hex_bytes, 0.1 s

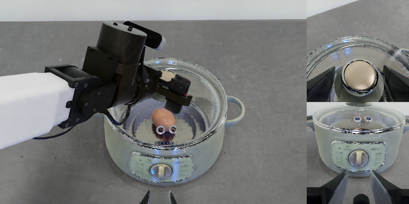R 10 508 266, 6 29 96, 100 0 -6, 29. L 23 433 466, 49 53 69, 82 -1 -58, 68. Camera 617, 0 73 69, 100 0 0

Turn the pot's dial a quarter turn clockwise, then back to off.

800800800800800800AEE8008008008008008003C0
